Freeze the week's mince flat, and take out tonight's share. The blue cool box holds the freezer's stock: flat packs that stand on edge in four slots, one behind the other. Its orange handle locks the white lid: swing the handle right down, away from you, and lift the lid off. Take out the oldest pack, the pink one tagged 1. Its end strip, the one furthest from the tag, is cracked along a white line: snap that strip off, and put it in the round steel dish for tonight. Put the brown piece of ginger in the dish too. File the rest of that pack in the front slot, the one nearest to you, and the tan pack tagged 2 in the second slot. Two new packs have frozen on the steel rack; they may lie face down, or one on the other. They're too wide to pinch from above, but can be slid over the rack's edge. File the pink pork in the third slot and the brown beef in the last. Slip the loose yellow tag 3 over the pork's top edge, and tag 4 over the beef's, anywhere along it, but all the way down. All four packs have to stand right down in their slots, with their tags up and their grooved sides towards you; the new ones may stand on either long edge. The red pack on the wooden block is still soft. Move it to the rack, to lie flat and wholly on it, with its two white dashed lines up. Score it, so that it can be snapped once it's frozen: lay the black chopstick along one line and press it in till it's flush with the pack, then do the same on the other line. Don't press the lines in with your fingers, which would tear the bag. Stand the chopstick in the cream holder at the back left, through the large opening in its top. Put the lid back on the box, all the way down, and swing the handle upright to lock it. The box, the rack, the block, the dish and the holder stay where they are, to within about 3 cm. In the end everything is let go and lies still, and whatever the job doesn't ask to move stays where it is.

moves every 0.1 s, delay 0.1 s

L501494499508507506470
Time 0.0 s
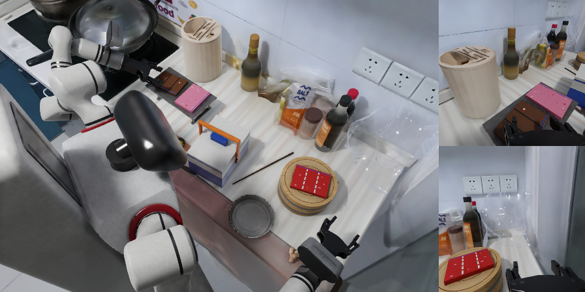C557 R586710325567527569571504430063e479700271 L450708461581558512515499401063e385687409

L501488497515514512470
L502483496519521516481
L502481496521524518500
L504481492521526518500e487464532
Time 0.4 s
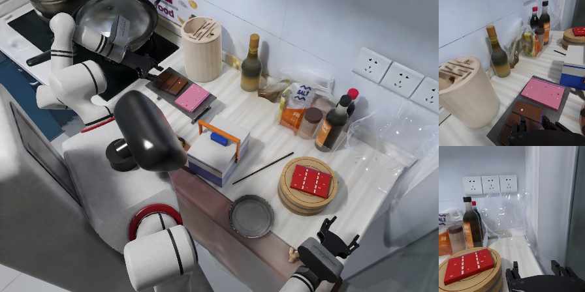C557 R586710325567527569571504430063e479700271 L451702460570571508486525404034e383679418

L504484487519527518500e488460530
L505488477517528517500
L509491469517529517500
L511494461515531516500
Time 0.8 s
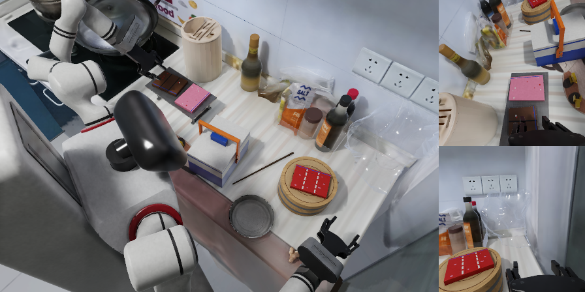C557 R586710325567527569571504430063e479700271 L453697450552585504443538427034e382664431

L511494458513532516500e510451531
L511494457511533516500e517443532
L511494458510533515500
L516494457509534514500
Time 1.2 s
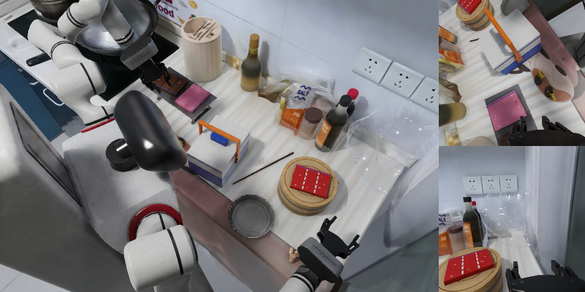C557 R586710325567527569571504430063e479700271 L458695432531595498410529468034e392645443

L519494455507534513500
L526495456505532511500
L532495457504529510500
L538496458502525507500
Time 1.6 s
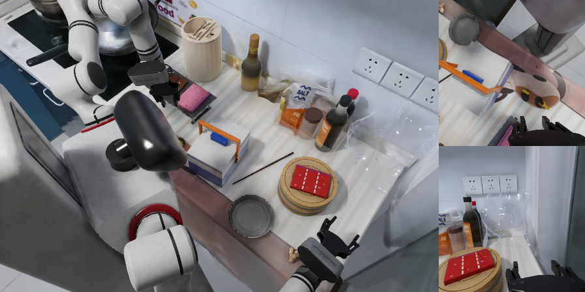C557 R586710325567527569571504430063e479700271 L467694414511599494401512512034e420629450

L540498457500523506500
L541501460500520506500
L541503461500519506500
L540506465499515504500
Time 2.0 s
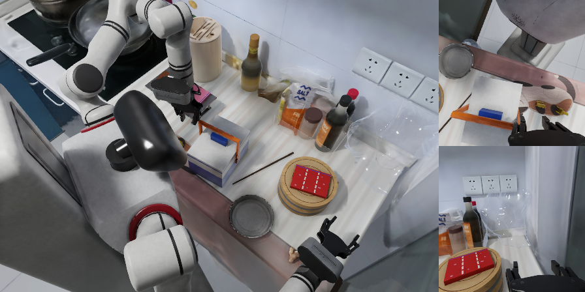C557 R586710325567527569571504430063e479700271 L483694398500600492409503541034e451628444

L539509470499511503500
L531508479500507503500
L522506484500505502500
L511503492500503501500
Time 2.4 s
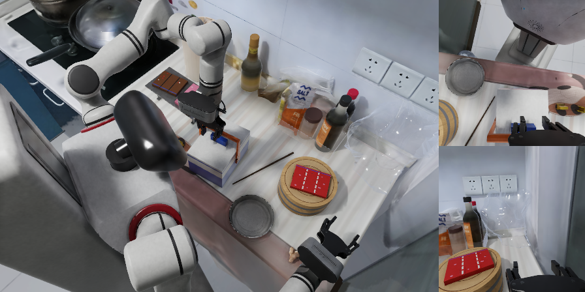C557 R586710325567527569571504430063e479700271 L496697388495599491414500551034e467630434

L503501498
hold
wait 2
L506506511502500499500
L511511521504500498500
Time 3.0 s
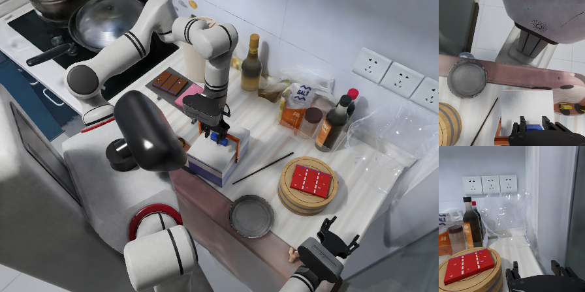C557 R586710325567527569571504430063e479700271 L498698389495600492415500553034e468631432

L515510527506499497500
L518505529506499496500
L519505531506499495500
L518507531506499496500
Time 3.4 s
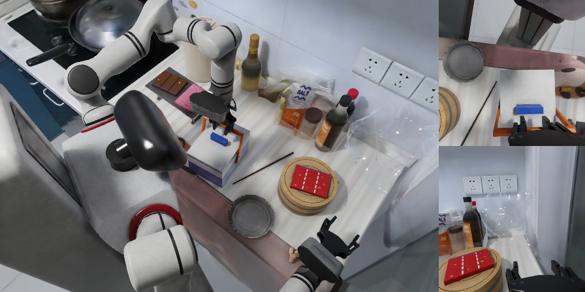C557 R586710325567527569571504430063e479700271 L505701401501600501415500552034e467632433

L517511529504499498500
L518514528
L516519526
L514522524
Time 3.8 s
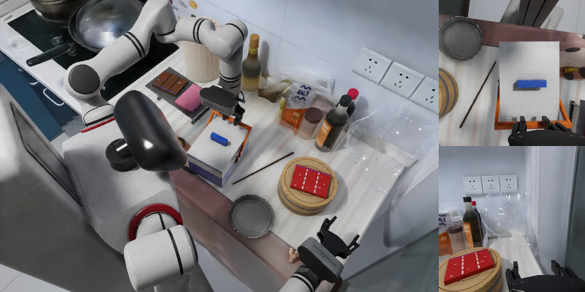C557 R586710325567527569571504430063e479700271 L512707413502600504415500552034e466634434

L511526520
L510529517
L507532512
L505534508
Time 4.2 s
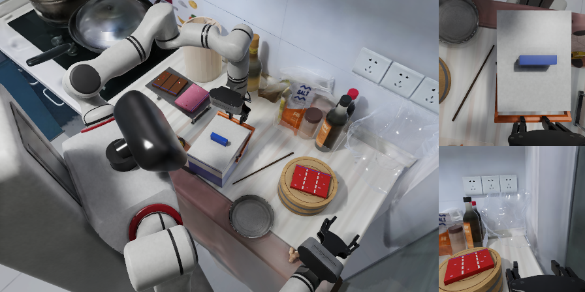C557 R586710325567527569571504430063e479700271 L517718420503600504414500552034e466640435

L502531504
L500527501
L499521499
L499518499
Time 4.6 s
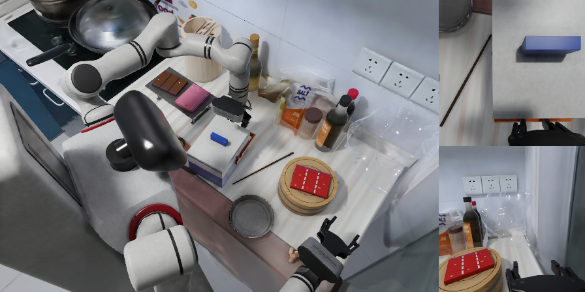C557 R586710325567527569571504430063e479700271 L517729421502600504414500552034e466646434

L499510499
L499504500
hold
hold
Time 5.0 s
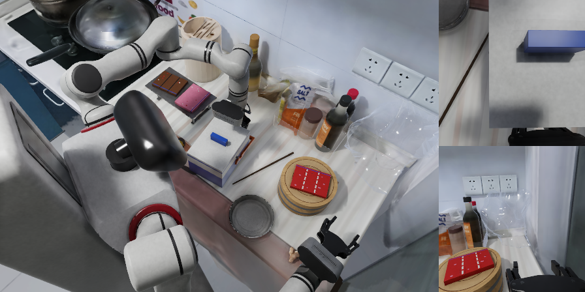C557 R586710325567527569571504430063e479700271 L517731421502600504414500552034e466646435

L501483501500505499500
L501465502500509499500
L503450501499512498500
L502445501499515499500
L497452492499526498500
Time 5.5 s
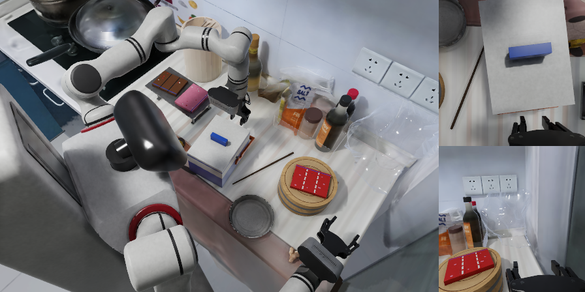C557 R586710325567527569571504430063e479700271 L517714422504600503425501567034e464640436

L491461482499536496500
L485476476499540496500
L483487475499541495500
L482494472500541495500
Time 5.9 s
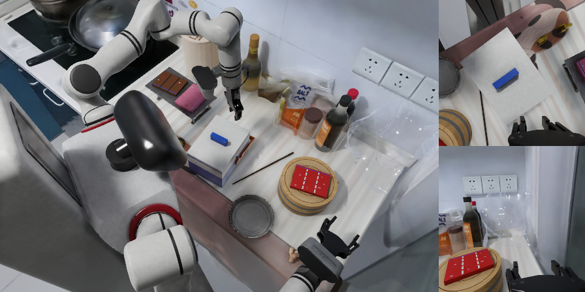C557 R586710325567527569571504430063e479700271 L512703412510599497476505597034e461634439

L482496471501541494500
L482501470501540493500
L481505470501538493500
L485505476501528495500e498514502
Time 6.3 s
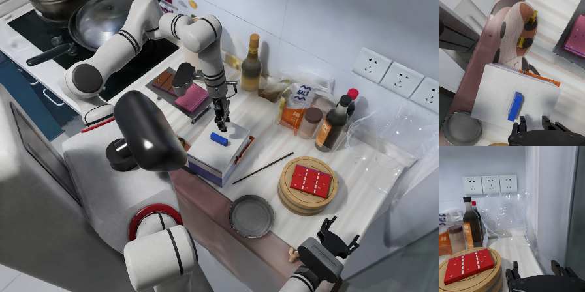C557 R586710325567527569571504430063e479700271 L505703400517598492536502593034e457637442

L489504482501520496500e501513499
L495503491501510498500
L499501497
hold
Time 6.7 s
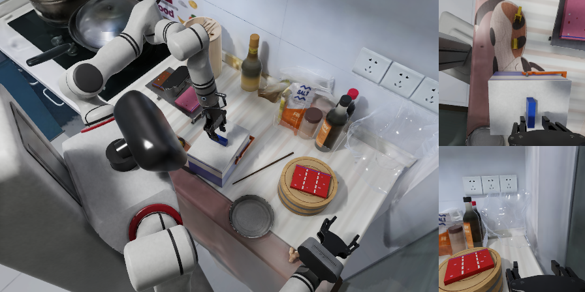C557 R586710325567527569571504430063e479700271 L502704395518598489552500586034e457641442

hold
hold
L500510500
L500519501
L499521500
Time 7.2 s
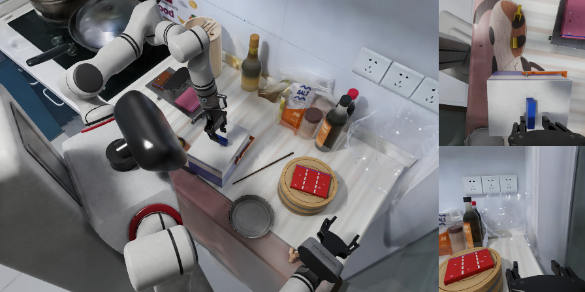C557 R586710325567527569571504430063e479700271 L502707396518598490551499586034e457642442

L499519500
L499511499
L499504499
L501500499499501500466
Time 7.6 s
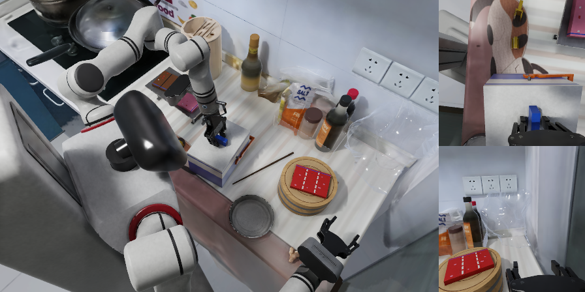C557 R586710325567527569571504430063e479700271 L502712396518598490551500586034e456646443

L500500500500501500466
L500500499500500500480
L500500500500500500487
L500500500500500500487
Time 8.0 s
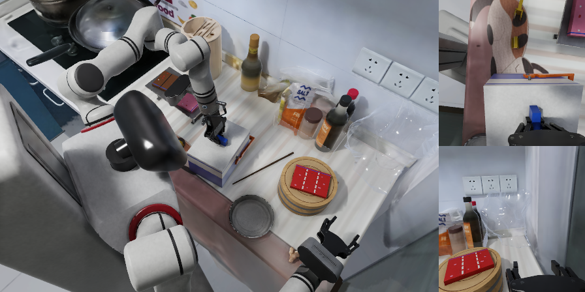C557 R586710325567527569571504430063e479700271 L502712396518598489552500586014e456646443

L500500500500500500487
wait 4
L500490500
L500480500
L502470500
L501465500
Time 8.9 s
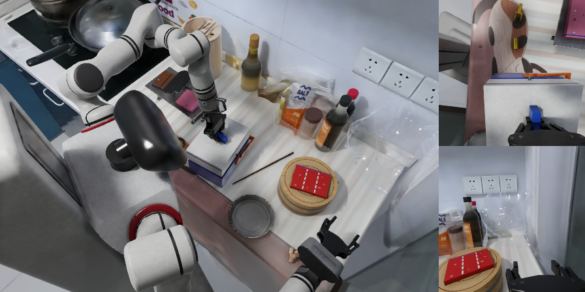C557 R586710325567527569571504430063e479700271 L502705396517598489552500586014e457642442

L506469509500492501490
L510476519500483502490
L516488533501471503490
L521498542501462503490
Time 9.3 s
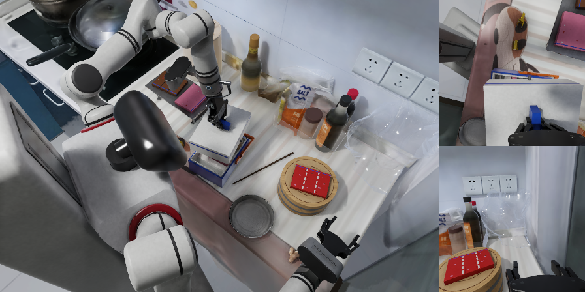C557 R586710325567527569571504430063e479700271 L506696403516598493529502596014e458635441

L524503549502458503490
L524503549502457502490
L524502548502457500490
L524503547502457499490
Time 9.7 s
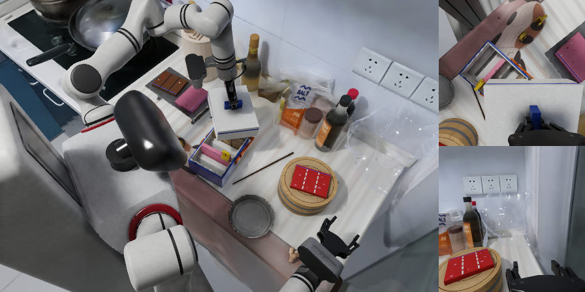C557 R586710325567527569571504430063e479700271 L515697424513599505465500594014e460632439

L524504547502457498490
L524505547503458497490
L518512534503469497490
L513520520502479497490
